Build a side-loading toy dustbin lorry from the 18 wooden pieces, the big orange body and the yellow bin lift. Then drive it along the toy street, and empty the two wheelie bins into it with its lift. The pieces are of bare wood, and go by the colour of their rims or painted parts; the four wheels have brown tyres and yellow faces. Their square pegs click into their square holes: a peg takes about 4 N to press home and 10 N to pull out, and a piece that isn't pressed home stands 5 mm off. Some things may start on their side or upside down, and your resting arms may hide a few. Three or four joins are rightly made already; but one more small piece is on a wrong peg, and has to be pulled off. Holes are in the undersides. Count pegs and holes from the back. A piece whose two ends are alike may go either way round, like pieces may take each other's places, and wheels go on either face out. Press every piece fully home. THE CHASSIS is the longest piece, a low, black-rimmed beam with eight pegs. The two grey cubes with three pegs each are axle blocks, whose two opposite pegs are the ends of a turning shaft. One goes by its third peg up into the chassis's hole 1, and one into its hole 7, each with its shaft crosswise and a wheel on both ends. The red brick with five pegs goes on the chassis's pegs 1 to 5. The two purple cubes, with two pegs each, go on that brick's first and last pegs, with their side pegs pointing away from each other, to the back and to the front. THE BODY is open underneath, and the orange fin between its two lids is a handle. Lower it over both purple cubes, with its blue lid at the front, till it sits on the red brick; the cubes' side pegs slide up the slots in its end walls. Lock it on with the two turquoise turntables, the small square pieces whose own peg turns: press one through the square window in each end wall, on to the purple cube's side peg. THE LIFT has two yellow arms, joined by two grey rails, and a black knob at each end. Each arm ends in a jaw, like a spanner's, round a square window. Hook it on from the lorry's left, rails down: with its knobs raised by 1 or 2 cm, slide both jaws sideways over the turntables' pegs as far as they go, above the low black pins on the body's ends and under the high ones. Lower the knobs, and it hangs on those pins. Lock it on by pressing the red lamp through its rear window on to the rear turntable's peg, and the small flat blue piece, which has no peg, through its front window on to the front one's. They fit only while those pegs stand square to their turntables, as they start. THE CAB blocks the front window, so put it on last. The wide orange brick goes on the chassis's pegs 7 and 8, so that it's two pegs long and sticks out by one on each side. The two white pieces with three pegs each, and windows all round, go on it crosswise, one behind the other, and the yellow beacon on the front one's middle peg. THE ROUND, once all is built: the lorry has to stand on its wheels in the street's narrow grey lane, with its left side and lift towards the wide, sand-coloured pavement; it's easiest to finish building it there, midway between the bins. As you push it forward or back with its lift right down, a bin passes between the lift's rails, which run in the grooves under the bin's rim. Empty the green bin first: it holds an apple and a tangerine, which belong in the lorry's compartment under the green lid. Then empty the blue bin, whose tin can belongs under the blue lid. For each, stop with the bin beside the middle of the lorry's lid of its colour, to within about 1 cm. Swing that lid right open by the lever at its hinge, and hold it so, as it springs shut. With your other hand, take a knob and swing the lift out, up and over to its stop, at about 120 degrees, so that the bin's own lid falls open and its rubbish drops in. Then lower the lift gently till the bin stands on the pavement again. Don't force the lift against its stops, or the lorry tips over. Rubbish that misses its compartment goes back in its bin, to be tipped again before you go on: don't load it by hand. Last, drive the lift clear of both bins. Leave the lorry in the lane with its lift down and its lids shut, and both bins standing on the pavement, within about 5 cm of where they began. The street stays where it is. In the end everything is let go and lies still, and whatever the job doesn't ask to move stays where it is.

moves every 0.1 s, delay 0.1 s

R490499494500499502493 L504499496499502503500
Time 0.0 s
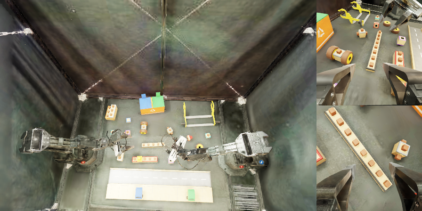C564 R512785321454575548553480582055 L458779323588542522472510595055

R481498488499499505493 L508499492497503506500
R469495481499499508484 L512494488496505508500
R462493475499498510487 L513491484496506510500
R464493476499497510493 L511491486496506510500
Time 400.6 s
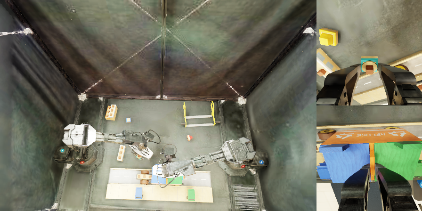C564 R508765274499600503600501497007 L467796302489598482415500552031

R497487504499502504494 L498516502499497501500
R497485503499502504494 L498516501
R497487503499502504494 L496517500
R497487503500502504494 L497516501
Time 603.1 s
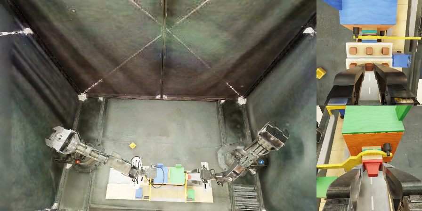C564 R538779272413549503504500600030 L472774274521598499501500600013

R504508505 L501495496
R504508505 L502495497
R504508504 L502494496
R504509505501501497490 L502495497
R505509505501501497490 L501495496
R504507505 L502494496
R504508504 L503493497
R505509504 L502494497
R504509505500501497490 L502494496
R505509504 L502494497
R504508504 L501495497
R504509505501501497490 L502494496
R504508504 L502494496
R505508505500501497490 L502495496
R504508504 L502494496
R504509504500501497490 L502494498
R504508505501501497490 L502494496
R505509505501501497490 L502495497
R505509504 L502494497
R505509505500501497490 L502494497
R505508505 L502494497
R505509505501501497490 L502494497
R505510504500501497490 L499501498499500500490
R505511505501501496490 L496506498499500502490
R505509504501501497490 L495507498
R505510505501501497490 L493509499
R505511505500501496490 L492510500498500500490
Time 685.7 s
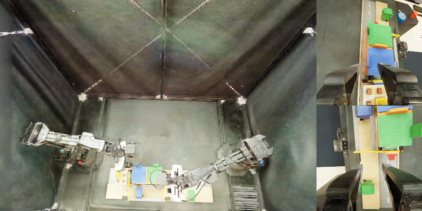C564 R509745255462592494502508600031 L467755286562576479501526596033

R507502471504501496500 L501504497
R509504466504501495500 L500503497
R507501474502500498500 L500504496
R502510485500500500500 L500503496
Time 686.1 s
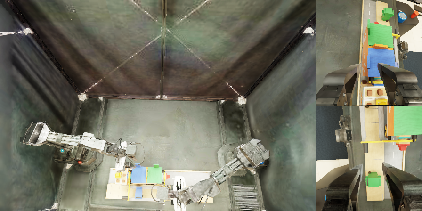C564 R514748245470595500502501600031 L467756286562576479501526596033

R498521494500501501500 L500502496
R499533495500501500500 L500503496
R499527495 L499503495
R497524497 L500503497
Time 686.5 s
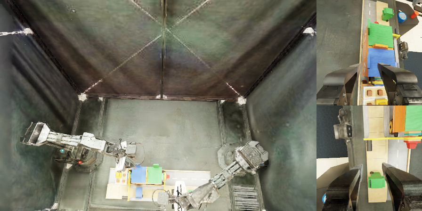C564 R514758244471596501502499600031 L467756286562576479501526596033

R495524500499502501500 L500503496
R495523501 L500502496
R495519501 L499503496
R495513501 L500502497
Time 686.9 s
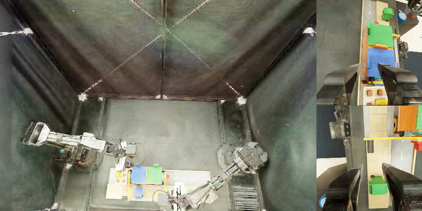C564 R514767244471596501502499600031 L467756286562576479501526596033

R494511501 L500503496
R493507501 L499502497
R493506501498502501500 L500502496
R493505502 L500503497
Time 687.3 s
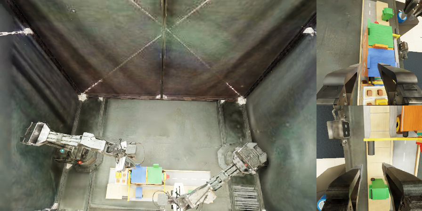C564 R514771243471596501501499600031 L467756286562576479501526596033

R493505502498502501500 L500502496
R492505502499502501500 L500502496
R493504503499502501500 L499503496
R494500502498503502500 L500502497
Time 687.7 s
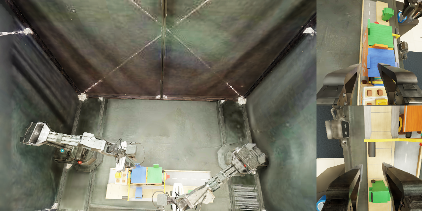C564 R514774243472596501501499600031 L467756286562576479501526596033

R493497502498502502500 L499503496
R494497502498502502500 L500503496
R494496502498502502500 L499503496
R494497503498502501500 L499504496
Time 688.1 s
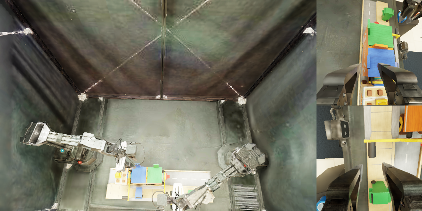C564 R514774243472596501501499600031 L467756286562576479501526596033

R494496503498502501500 L500503496
R493496503498503502500 L500502496
R494495502 L500502496
R494496502 L500503496
R494495502 L500503496
R494496502 L500503497
R494495502 L499502496
R495496503 L500502497
R494496502 L500502496
R495496501 L500502496
R495496500 L500502496
R495496502 L500502496
R494495501 L499503496
R495495501 L500502497
R494495501498502502500 L500503496
R495495502 L500503496
R495495501 L499503496
R494495501 L500503497
R494495501 L499502496
R495496501 L500503496
R493503501498502500500 L504509495499500500500
R490509501498503500500 L507515493
R488514501497503500500 L509518492
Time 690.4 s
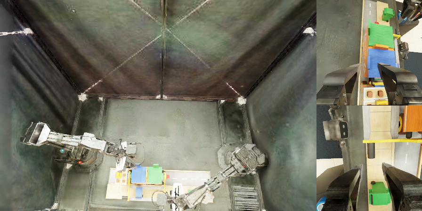C564 R513776243473596502502499600031 L468757286563575479500526596033

R487515502497503501500 L509517492499500500500
R489511502497502501500 L506514494
R490509502 L503509494
R491509503 L501505496
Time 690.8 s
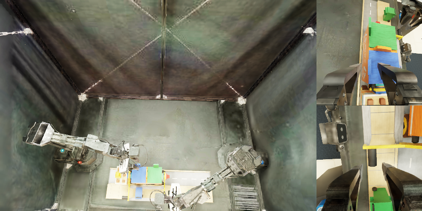C564 R511782243473596501503500600031 L471762285563575480500526596033

R491507503 L499504496
R492504503 L500503496
R492503503 L500504496499501500468
R493504501 L499503496500501500468
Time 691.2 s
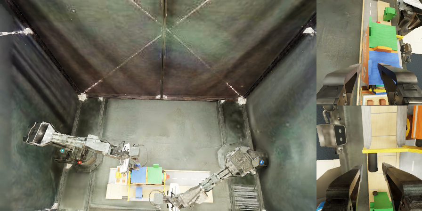C564 R510785243473596501503500600031 L471762285563574479500527596019

R493506502 L499502496500501501482
R492504503 L499501497500501501495
R492500503499503501500 L499502497500501501495
R493498504 L499502497500501501495
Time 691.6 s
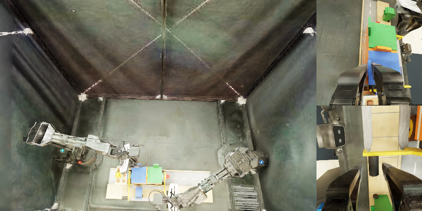C564 R510788243474597501503500600031 L471762285564574479500527596006

R492495503498502502468 L499502497
R492493502498502502468 L499502497
R493495502498502502483 L499501497
R493495502498502502485 L499502497
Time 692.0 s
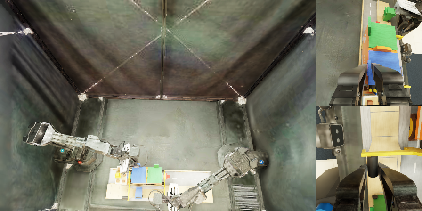C564 R510788244474597501503499600015 L471762285564574479500527596006

R492494501498502502485 L499502497
R493494502498502502485 L499503496
R492493501498502502490 L499502498
R493494501498502502490 L499503497
R492494502498502502490 L499502497
R492493501498502502490 L499502497
R493494502498502502490 L499502497
R492493501498502502490 L500501497
R492494502498502502490 L499502497
R493493501498502502490 L498503497
R492494501498502502490 L499502497
R492493501498502502490 L500501497
R493493501498502502490 L499502497
R493494502498502502490 L499502497
R492493501498502502490 L499503497
R493494502498502502490 L499502497
R492494501498502502490 L499502497
R492494502498502502490 L499502497
R492493501498502502490 L499501496
R492494501498502502490 L499502497
R492494502498502502490 L499503496
R492494501498502502490 L499503497
R492493501498502502490 L499502497
R493494501498502502490 L499502497
R493494502498502502490 L500502497
R492494501498502502490 L499502497
R492493502498502502490 L499502497
R492493501498502502490 L499502497
R492494501498502502490 L499502497
R492493502498502502490 L499503497
R492494501498502502490 L499502497
R493494501498502502490 L499503497
R492494501497502502490 L499502496
R492494502498502502490 L499502499496500501495
R492493502498502502490 L500502500492500501495
R493493501498502502490 L498504502485499501495
R492495502498502502490 L499503502480499501495
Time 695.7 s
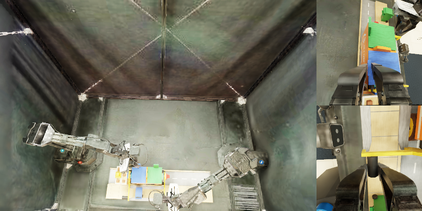C564 R510788244475597501503499600015 L471762285564572473502534594006

R493495502498502502490 L499504501477499502495
R492493501498502503490 L500503500475499502495
R493494502498502502490 L499503500475499502495
R493494502498502502490 L500502500475499502495
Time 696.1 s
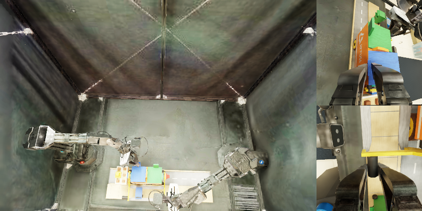C564 R510788244474597501503499600015 L471763286563563455502557582006

R492493502498502502490 L500503499474499502495
R492494502498502502490 L500503500474499501495
R493493501498502502490 L500502499474499501495
R493493501498502502490 L500502499475499501495
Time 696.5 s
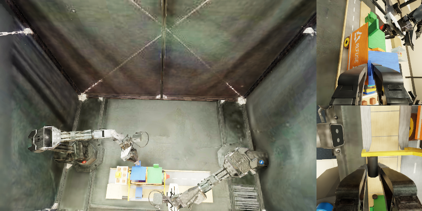C564 R510788244475597501503499600015 L471763287563549439501578563006

R492493502498502503490 L500501499475500501495
R493493501498502503490 L499502499475500501495
R492493502498502502490 L499501499475500500495
R493494502498502502490 L499501498475500500495
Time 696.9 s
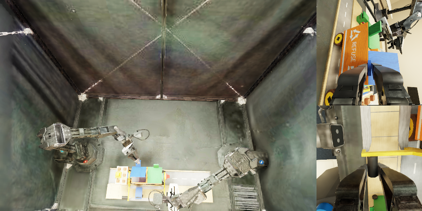C564 R510788244474597501503499600015 L471765288563531429500592540006

R493493502498502502490 L499500498475500500495
R492493502498502502490 L499501499476500500495
R492493502498502502490 L498501498476500500495
R492494502498502502490 L499500499475500500495
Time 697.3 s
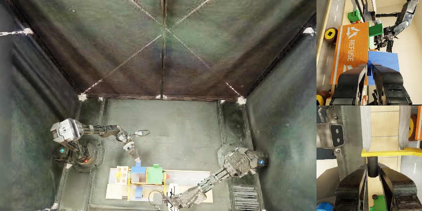C564 R510788244474597501503499600015 L471766289563511423499599514006

R492493502498502502490 L498500497475500500495
R493493501498502502490 L498499496475500500495
R492494502498502502490 L499499497476500500495
R492495502498502502490 L500498498476500499495
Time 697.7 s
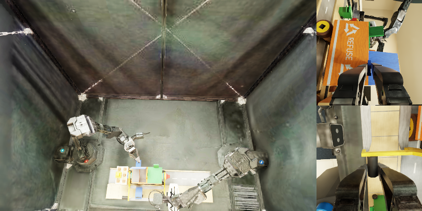C564 R510788244475597501503499600015 L471767289563490423499599486006

R493494502498502502490 L500498498476500499495
R492494502498502502490 L500498498477500499495
R492493502498502502490 L500497499481500498495
R493494502498502502490 L500497498485500498495
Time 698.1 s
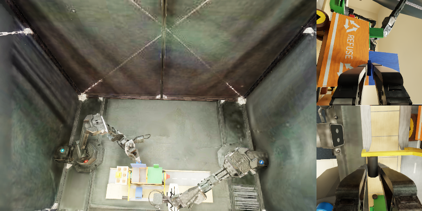C564 R510788244475597501503499600015 L471769289564472428498592462006

R492493502498502503490 L500496499491500498495
R492493501498502503490 L499495499496500498495
R493494501498502502490 L499494499
R492493501498502503490 L499494499
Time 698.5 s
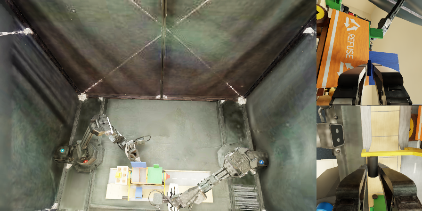C564 R510788244475597501503499600015 L471769288564467430498590456006

R493494502498502502490 L499495499
R492493502498502502490 L499494499
R492494502498502502490 L499494500
R492494502498502502490 L499494499
R492494502498502502490 L499495499
R493494502498502502490 L499494499
R492493502498502502490 L499494499
R492493501498502503490 L500494500
R492493502498502502490 L500494500
R492493502498502502490 L499494499
R492493501498502503490 L499494499
R492492501498502503490 L499494499
R492493501497503503490 L499494499
R492493501498502502490 L499494499
R492494502498502502490 L499494499
R492494502498502502490 L499495499
R493494501498502502490 L499494499
R492493501498502503490 L499494500
R492495503498502502490 L499494499
R492493502498502502490 L499494500
R492494502498502502490 L499494500
R491478498497502503490 L499494499
R491465495497501504490 L499494499
R491452499497502504490 L499494499
R490443503497502505490 L499495500
R490441510496502505490 L499494499
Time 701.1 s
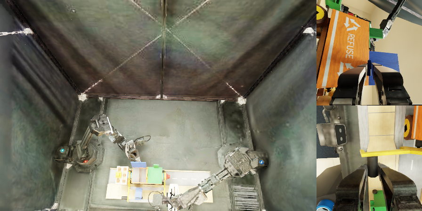C564 R510780243476597502503498600015 L471769288564467430498590456006

R491441515496502505490 L500494500
R490443522496503505490 L499495499
R491446527497503504490 L499494499
R491451533497503504490 L499494500
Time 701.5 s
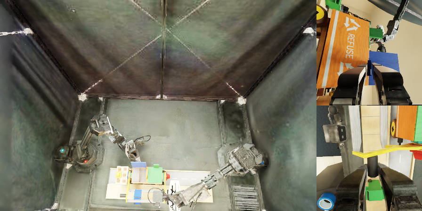C564 R510766248476597502502499600015 L471769288564467430498590456006

R491455537497503505490 L499494500
R493462542497503504490 L499494499
R494468546498503504490 L499495499
R493476535498504504490 L499495499
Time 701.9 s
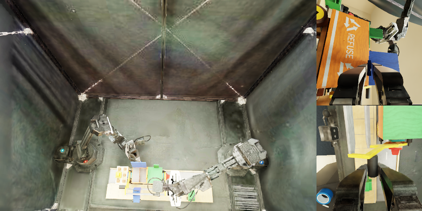C564 R510756260475597501502500600015 L471769288564467430498590456006

R494483532498503504490 L499495499
R495486532498502503490 L499495500
R495488528498502503490 L499495499
R494489526499503503490 L499495500
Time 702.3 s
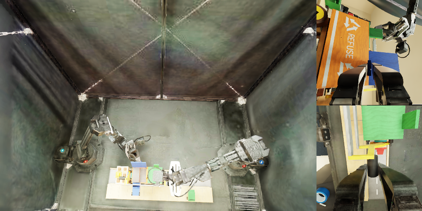C564 R510754268475597500503501600015 L471769288564467431498590456006

R494492526499503503490 L499495499
R495492521499502503490 L499494500
R495493521499502503490 L499495499
R494494519499502504490 L499495499
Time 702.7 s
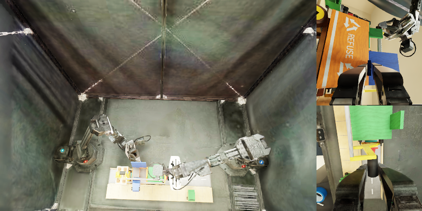C564 R511753273476597500503501600015 L471769288564467430498590456006

R494495519499503503490 L499495499
R494495515499503503490 L499495499
R494495513499502503490 L499495499
R495495515499502503490 L499495500
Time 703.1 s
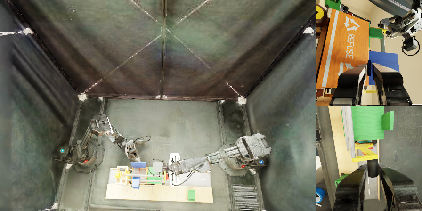C564 R510754276475597500503500600015 L471769288564467430498590456006

R494495515499502503490 L499496500
R495495515499502503490 L499495500
R495495513499502504490 L500495501
R495494510499502504490 L499496500
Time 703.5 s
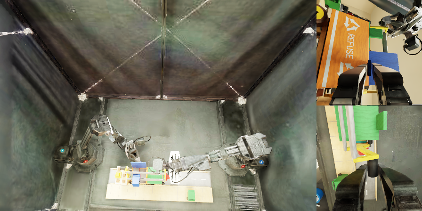C564 R511755279475597501503500600015 L471769288564467430498590456006

R495493508498502503490 L499495501
R494493507499502503490 L499496500
R495493508499502503490 L500495500
R495494506499502503490 L499495500
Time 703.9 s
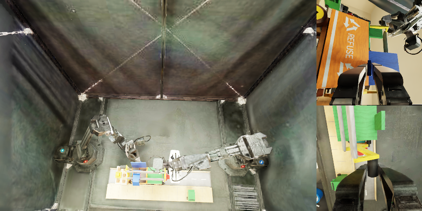C564 R511755279475597500503501600015 L471769288564467430498590456006

R494493506499502503490 L499495500
R494493507499502503490 L500495501
R494494507499502503490 L500495500
R494493506499502503490 L499495501
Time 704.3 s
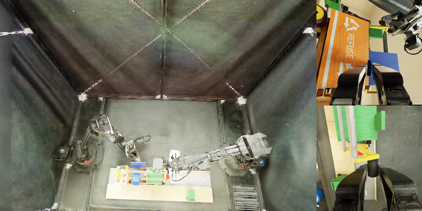C564 R511755279475597500503501600015 L471769288564467430498590456006

R495494507499502503490 L500496500
R494492507499502503490 L499496500
R494494507499502503490 L499496500
R494493506499502503490 L499495500
R495493506499502503490 L499495500
R494494507499502503490 L499495500
R494493507499502503490 L499495500
R494492507499502503490 L499496500
R495494506499502503490 L500495501
R494493506499502503490 L499495501
R494493507499502503490 L499496500
R494492507499502503490 L499496500
R495494506499502503490 L499495500
R495494506499502503490 L499496500
R494494507499502503490 L499495500
R494493506499502503490 L499495500
R494493507499503503490 L499496500
R494493507499502503490 L499495501
R495493506499502503490 L500495500
R495494507499502503490 L499496500
R493490493499502504490 L499496500
R492487482499502504490 L499496500
R492488469499502504490 L499496500
R491490459498501504490 L499495500
